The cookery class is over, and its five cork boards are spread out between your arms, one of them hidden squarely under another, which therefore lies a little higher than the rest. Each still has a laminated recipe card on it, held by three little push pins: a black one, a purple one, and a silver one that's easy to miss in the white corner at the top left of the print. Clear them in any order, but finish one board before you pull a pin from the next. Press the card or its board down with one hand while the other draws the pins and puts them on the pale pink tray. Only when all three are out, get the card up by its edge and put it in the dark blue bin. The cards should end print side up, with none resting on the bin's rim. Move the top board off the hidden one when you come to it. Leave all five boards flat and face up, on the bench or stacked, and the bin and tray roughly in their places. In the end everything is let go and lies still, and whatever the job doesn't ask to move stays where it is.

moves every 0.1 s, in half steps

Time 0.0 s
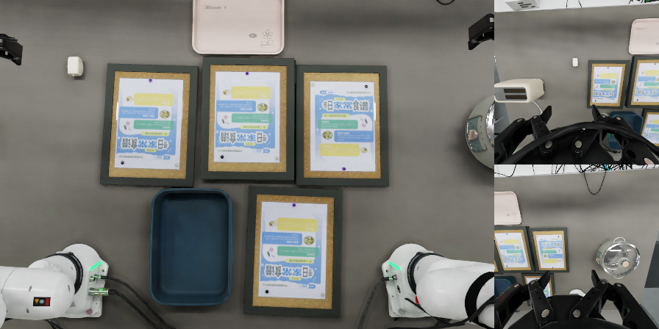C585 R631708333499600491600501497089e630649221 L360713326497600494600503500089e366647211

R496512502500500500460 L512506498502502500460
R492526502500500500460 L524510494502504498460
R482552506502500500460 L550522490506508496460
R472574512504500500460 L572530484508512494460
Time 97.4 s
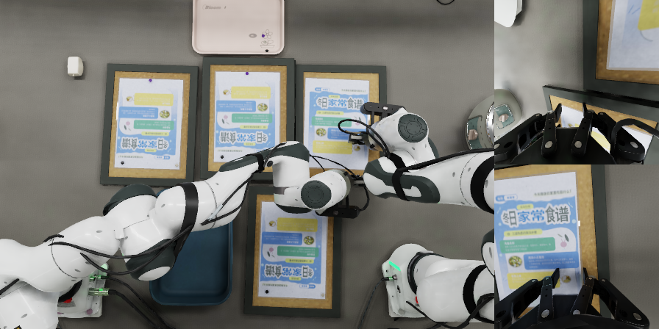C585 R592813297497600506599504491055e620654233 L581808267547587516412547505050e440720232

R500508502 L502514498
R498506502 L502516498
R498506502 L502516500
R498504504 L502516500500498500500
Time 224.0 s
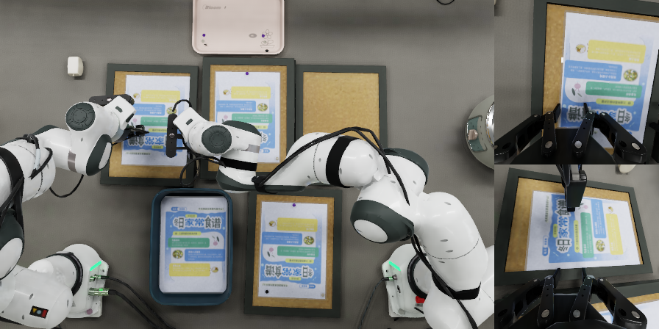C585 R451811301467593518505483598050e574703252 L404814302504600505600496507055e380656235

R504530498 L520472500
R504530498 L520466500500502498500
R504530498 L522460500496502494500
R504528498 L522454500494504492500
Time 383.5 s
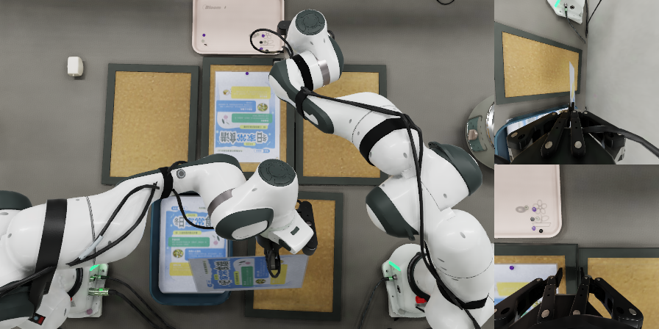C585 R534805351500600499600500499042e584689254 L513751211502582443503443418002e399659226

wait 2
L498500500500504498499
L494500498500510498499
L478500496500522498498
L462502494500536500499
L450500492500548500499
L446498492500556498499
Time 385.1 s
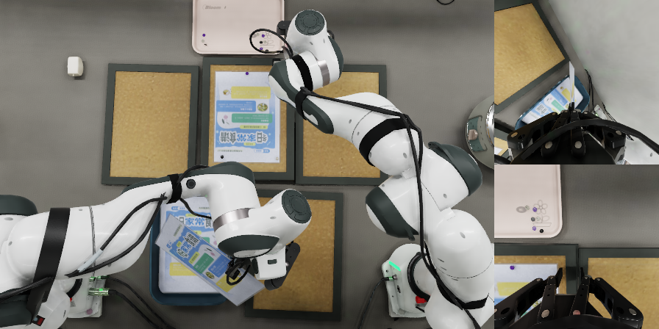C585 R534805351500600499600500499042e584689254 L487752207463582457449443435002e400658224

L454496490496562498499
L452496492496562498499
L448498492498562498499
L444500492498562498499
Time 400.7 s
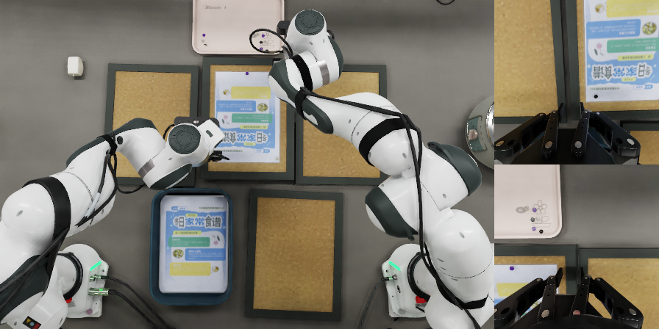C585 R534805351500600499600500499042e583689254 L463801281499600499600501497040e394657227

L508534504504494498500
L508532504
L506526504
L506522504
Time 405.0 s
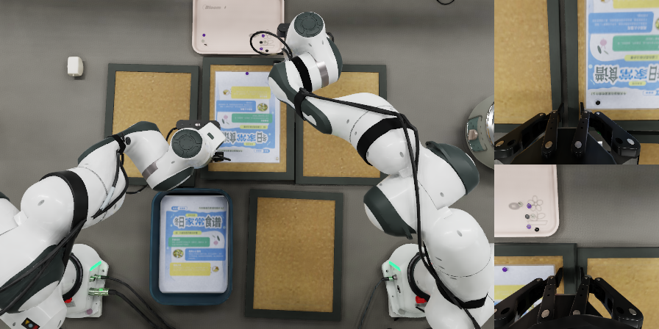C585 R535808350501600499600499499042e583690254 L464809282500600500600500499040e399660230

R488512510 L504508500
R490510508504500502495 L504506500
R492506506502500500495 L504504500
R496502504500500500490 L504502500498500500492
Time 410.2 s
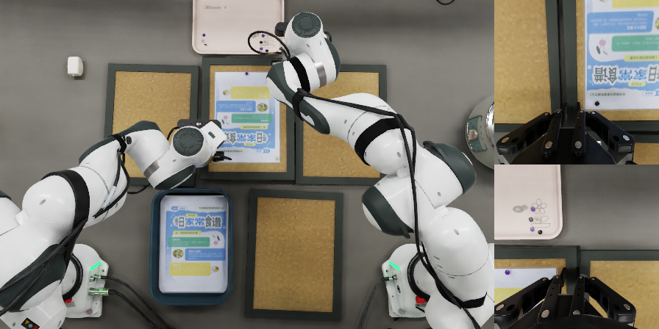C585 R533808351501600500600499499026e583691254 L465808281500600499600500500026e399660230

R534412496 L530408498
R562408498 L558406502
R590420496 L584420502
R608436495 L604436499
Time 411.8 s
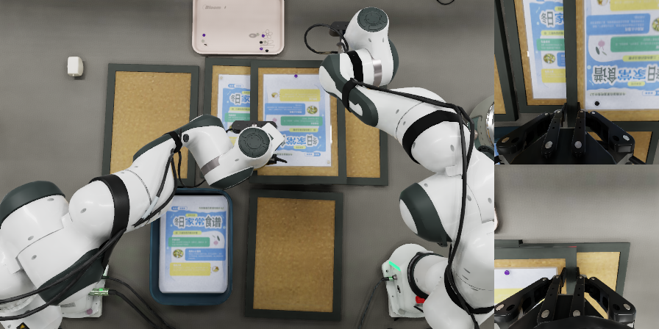C585 R574802348504600495600496499026e596675251 L505800278502600497600498499026e414671232

R574452508512498508490 L576468508506500504490
R582452508512498508490 L584468508506500504490
R588452508512498508490 L592468508506498504490
R574452510512498508490 L578468510506498504490
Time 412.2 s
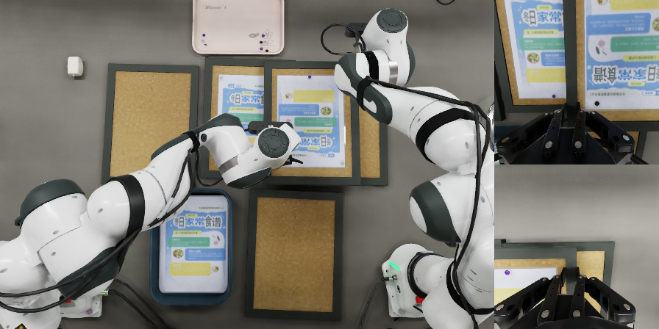C585 R585802347503600495600497498026e600672251 L516800278502600497600498498026e420677233

R582452510512498508490 L586468510506498504490
R588452510512498506490 L590468510506498504490
R572452510512496506490 L576468510506498504490
R580452510512496506490 L584468508506498504490
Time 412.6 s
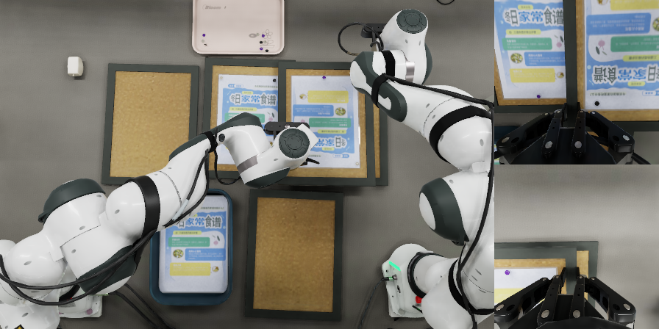C585 R595802347503600495600496498026e604670251 L526800277502600497600498498026e425684233

R582454510512496508490 L586470508508498504490
R572454510512496508490 L576468508508498504490
R564466510512498508490 L568482510508498504490
R554476510514498506490 L558490510508498504490
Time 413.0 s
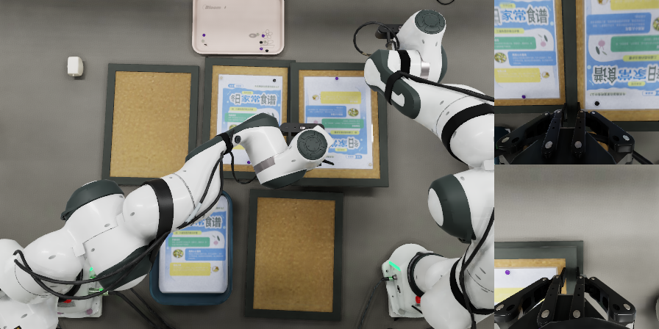C585 R606803346503600494600497498026e607669251 L536801277502600497600498498026e431693233

R536476512514496506490 L542490512506498504490
R522484514514496506490 L528494512506498504490
R512486514512496508490 L518492512506498504490
R506490516512496508490 L512488514508498504490
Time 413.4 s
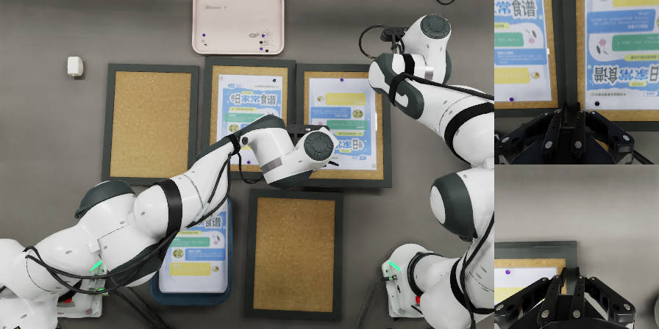C585 R611805346504600496600496498026e608669251 L541806276502600496600498498026e435700233

R502492516510496508490 L510484514508498504490
R500488518510496508490 L508478514508498504490
R500490518510496508490 L506478514508498504490
R500494518510498508490 L506478516508496504490
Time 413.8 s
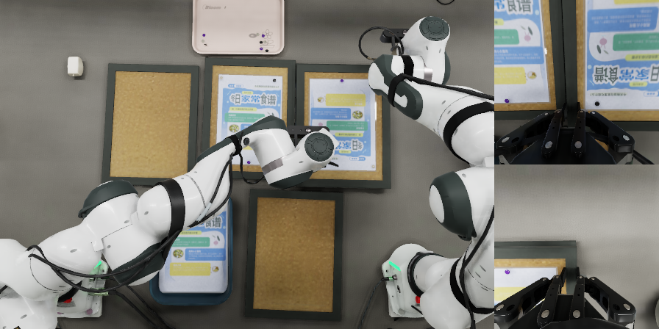C585 R611807345504600496600496498026e608670252 L541809276501600496600499498026e435703233

R500498518510498508490 L506480516508496504490
R500502520510498508490 L508480516508498504490
R500500520510498508490 L508480516508498502490
R500496520510498508490 L508480516508498502490
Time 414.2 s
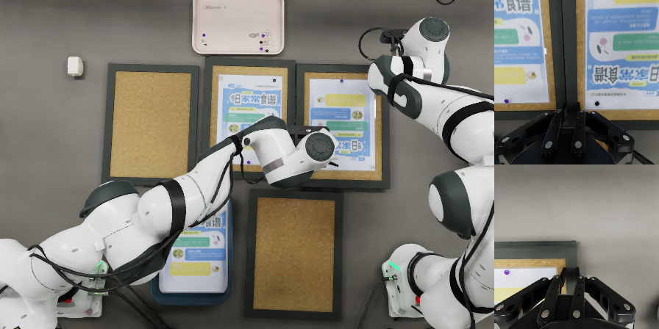C585 R611808345504600496600496498026e608670252 L541809276501600496600499498026e436703233

R500494520510498508490 L508480516508498502490
R498492520510498508490 L506480516508498502490
R498492520510498508490 L506480516508498502490
R498490520510498508490 L506480516508496502490
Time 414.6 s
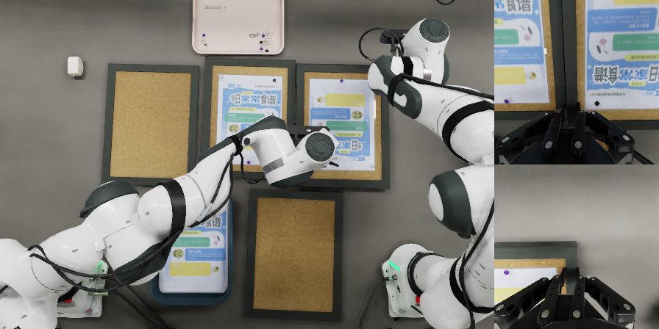C585 R611808346503600497600497498026e608671253 L541809276501600497600499498026e436703233

R500488518510498506490 L506480514508498502490
R500486512506498506490 L506480510506498502490
R500486506 L506482506
R500486502 L502484502
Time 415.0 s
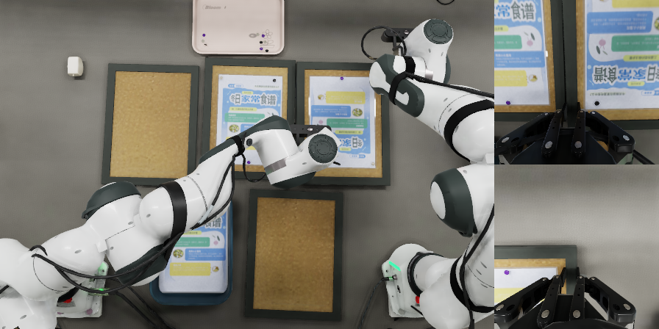C585 R611809348501600500600499499026e609671253 L542808278500600500600500499026e436704232

R498486498 L502488500
R498488496 L500492500
R498490494 L498494498
R498494494 L498498496
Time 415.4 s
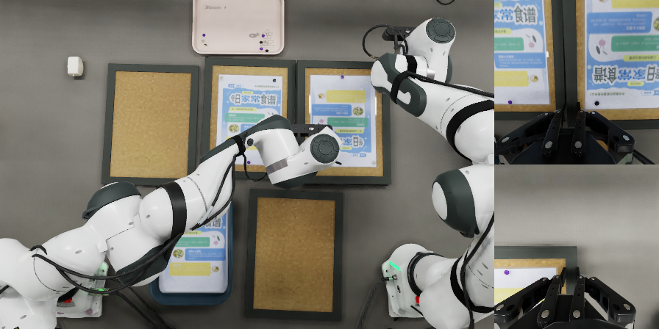C585 R611807349500600501600500499026e610670253 L542807279500600500600500499026e437704232

R498496492 L498500496
R498498492 L498500496
R498498492 L498500496
R496498494
R496498494
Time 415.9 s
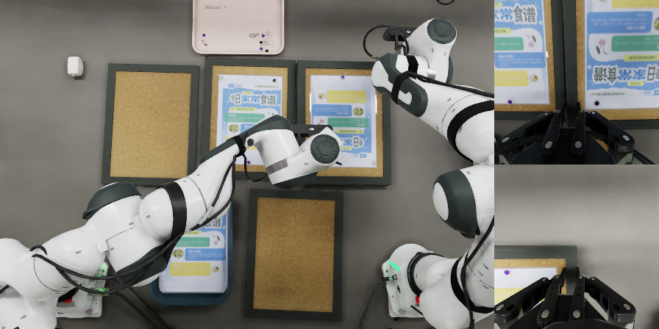C585 R611807348500600501600500499026e610670253 L542807278499600500600501499026e437704232

R496498496
R496500496
R496500496
R496500496
R496500496
R496500496
R498500496
R498500496
R500500496
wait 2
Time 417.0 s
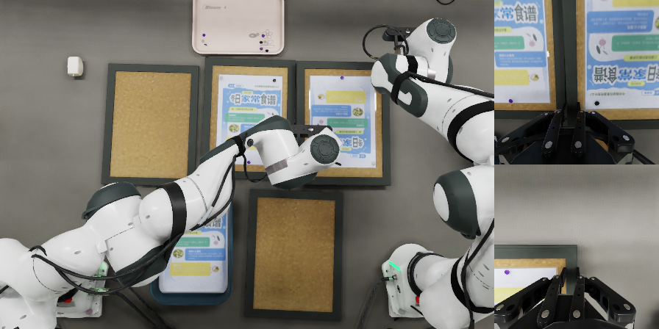C585 R611807348500600500600500500026e610670252 L541807278499600500600501499026e436704232

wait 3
R502502500 L502502504
R502504500 L502502504
R502504500 L502504504
R502506500 L502504504
R502506500 L502506504
R502508500 L502506504
R502510500 L502508504
R502512500 L502510504
R502514500 L502510504
R502514500 L502512504
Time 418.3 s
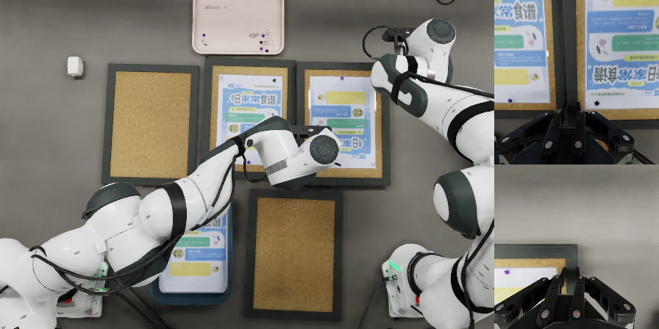C585 R611807347500600500600500500026e610670252 L541808277499600500600501499026e436704232

R502516502 L502512504
R500516502 L502512506
R500516504 L502512506
R500516504 L502512506
R500518504 L502512506
R500518504 L502514506
R500518506 L502512506
R500518506 L502512508
R500518506 L502512508
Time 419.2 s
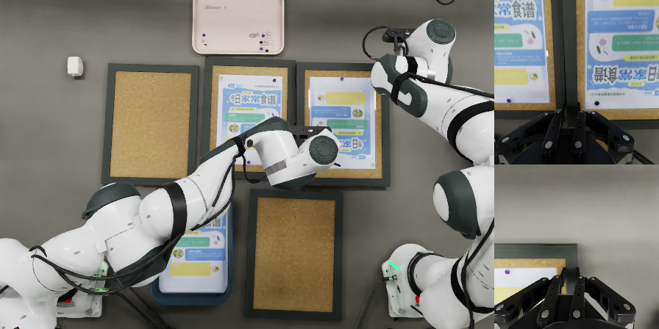C585 R611807347500600499600500499026e610670252 L541808277499600499600501499026e436704232

R500518506 L502512508
R500516506 L502510508
R500514506 L502508508
R500510506 L502506508
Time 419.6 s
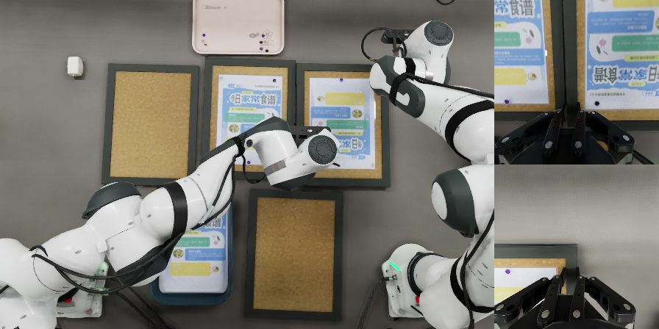C585 R611809347500600500600500499026e610670253 L541810277500600499600500499026e436704232

R500504506 L502502508
R500504506 L502502508
R500504506 L502502506
R500504506 L502502506
R500504504 L504502506
R500504504 L504502504
R500504502 L504502504
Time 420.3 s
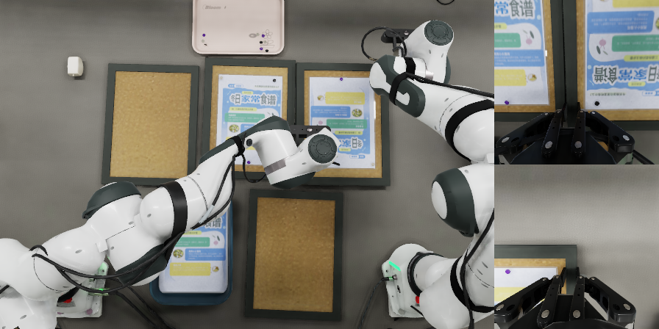C585 R611809348500600500600500499026e610671253 L541810278500600499600500499026e436705232

hold
hold
hold
hold
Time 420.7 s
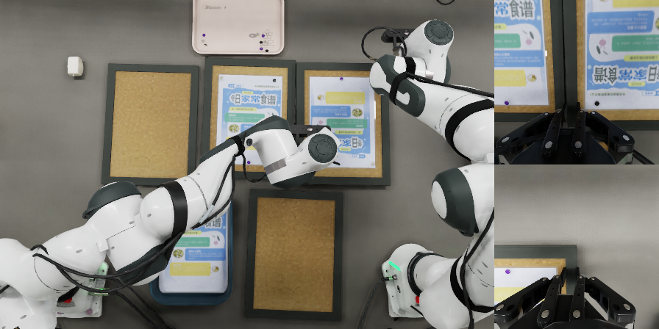C585 R611809348500600500600500499026e610671254 L541810278500600499600500499026e437705233

hold
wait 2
R500500498500500500514 L500498500502500500514
R498498498500500500507 L500494500502500500506
R498498498500500500510 L500494500502500500509
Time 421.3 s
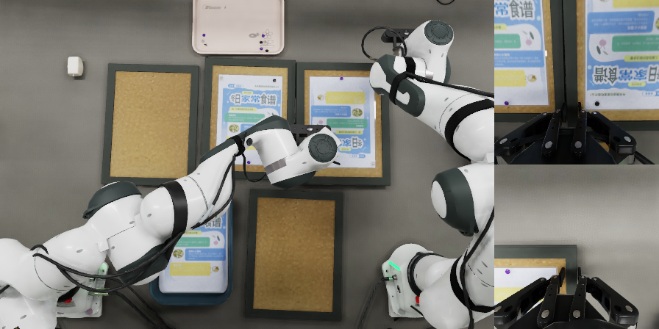C585 R611809348500600500600500499033e610671254 L541810278500600499600500499031e437705233

R500496498 L500494498
R500496498 L502492494
R502494498 L502492492
R502494498 L502492492
R502494498 L502492492
R502494498 L500492492
R502494498 L500492492
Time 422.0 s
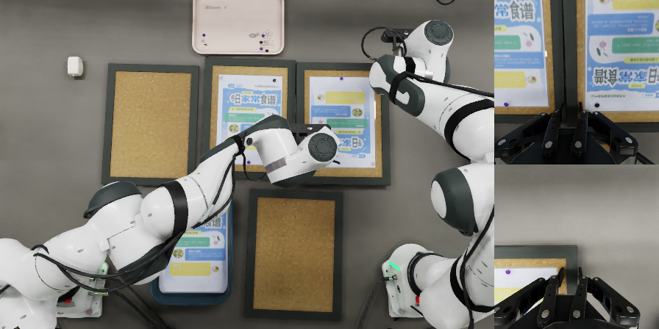C585 R611809348500600500600500499036e610671254 L542810279500600500600500499035e437706233

R502494498 L500492492
R502494498 L500492494
R502494498 L498492498
R502494498 L496492500
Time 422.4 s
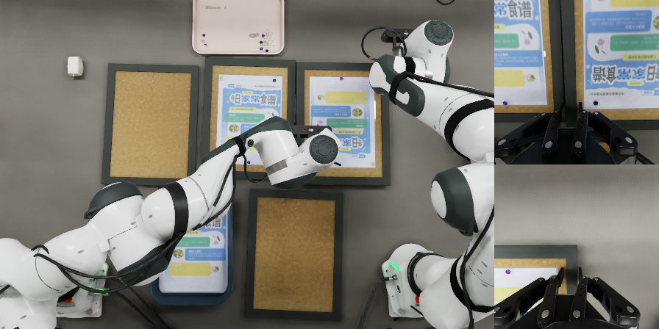C585 R611809348500600500600500499036e610671254 L542809278500600500600500499035e437705232

R502484498 L494480502
R502474498 L494470500
R494452498 L500456504502502496500
R488432496 L502444504504504494500
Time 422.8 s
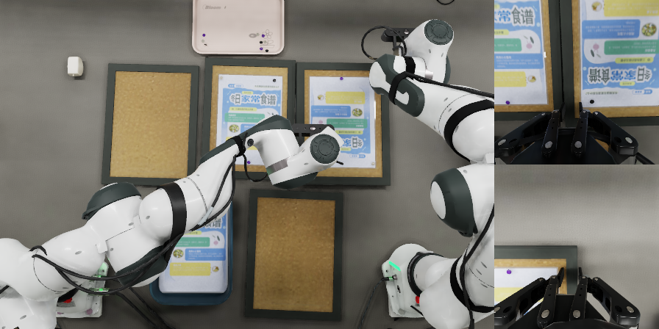C585 R610808349500600501600500500036e609670253 L544805279502600501600498499035e436704232

R458432496 L512454510510508486500
R434440494 L520470512516512478500
R432456494 L514488508514514480500
R424470494498504498491 L510500506514516480465
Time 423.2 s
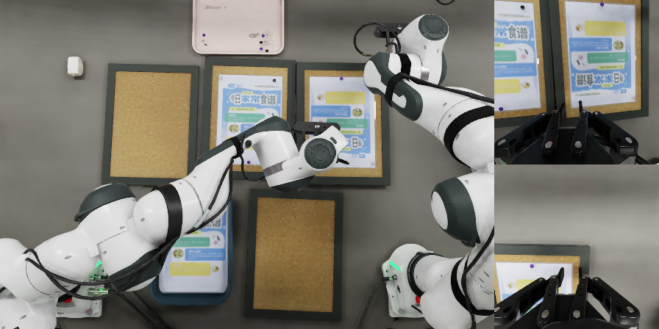C585 R601801349499600502600501501035e608668249 L550799282514599508599487494034e435699231

R420480496498504496491 L510504508516516480465
R420482498496504496491 L514504512516516480466
R414484502496504496500 L516502516518516478481
R410488506 L520500518520518474500
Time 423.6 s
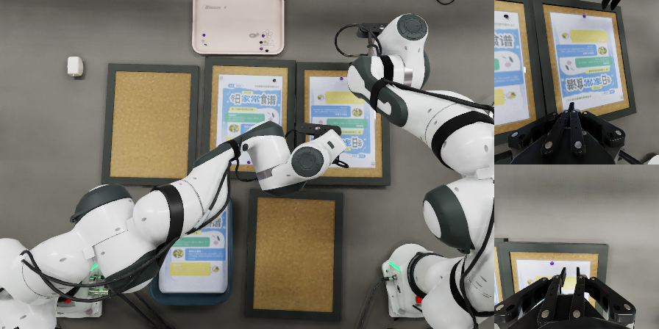C585 R588799348499600501600501502026e604668248 L555799284528595516596475486000e434696231

R426494510 L516500516518516478500
R438506510 L518500516520516476500
R450518512498504496500 L524500520522518474500
R468526512498504496500 L534500524526520468500
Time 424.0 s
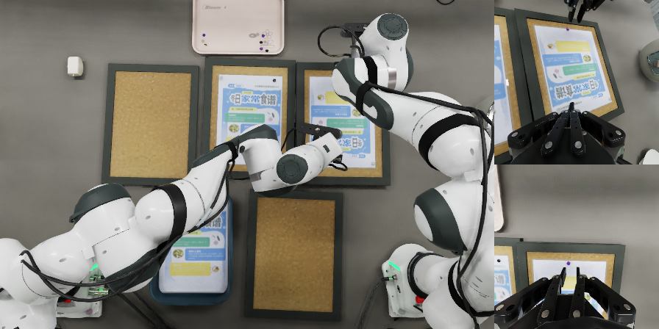C585 R578799348499600501600501502026e600670248 L561798287543587523589462475000e434697231

R480530512498504496500 L534506524526520470500
R490524512498504496500 L526514520520516476500
R496514512500506498500 L524524516516512480500
R496504512500506498500 L522526516514510484500
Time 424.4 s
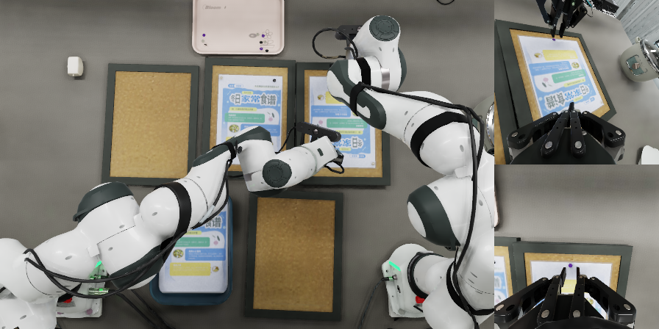C585 R576803347500600500600500503026e598672249 L566798289557578527581453464000e435699232

R496498512500506498500 L520524516514510486500
R496496512 L520522518512508488500
R496498510 L518522516510506490500
R498500508 L516524516508504492500
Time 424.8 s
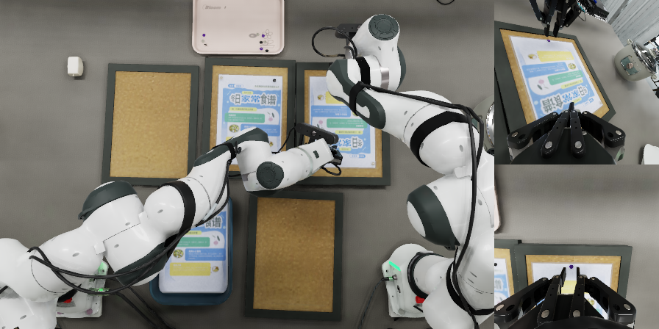C585 R576803349500600501600500501026e598672250 L568800290562573528577450460000e436703233

R500502504 L516526516506504494500
L514526516506504496500
L512520516506502496500
L510514516
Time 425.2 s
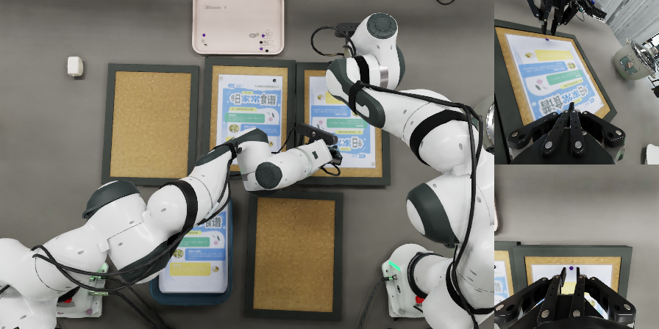C585 R576803349501600500600499500026e598673251 L568802290564572529576450458000e436706233

L508512514
L508510514
L508510512
L508510510
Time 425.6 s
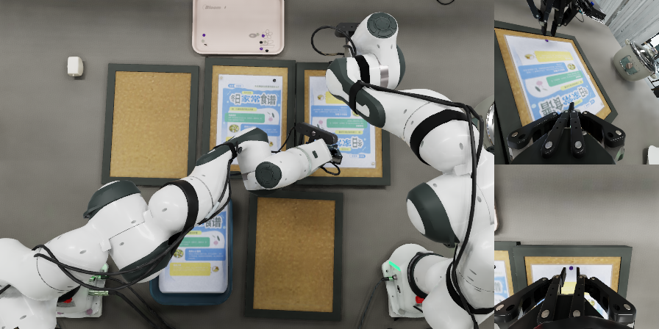C585 R576803349501600500600499500026e599673251 L569802291564571529575450457000e437707233

L506508508
L504506504
hold
hold
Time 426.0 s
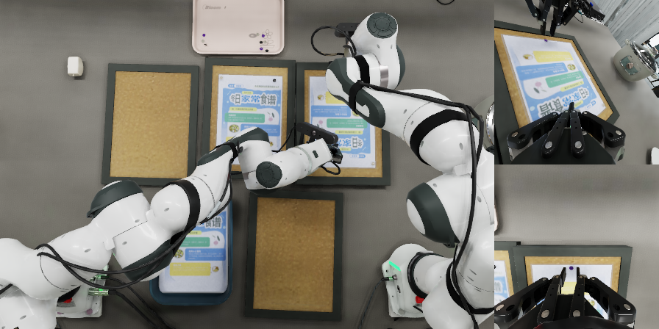C585 R576803349501600500600499500026e599673251 L570804292565570530575450457000e437709233

L498496500
L498496500
L496498500
L496498498
L496498498
L496498498
L496498498
L496498498
R500502498 L496500498
R500504498 L496502498
R498510498 L496504498
R498516498 L496504498
R498520500 L494508496
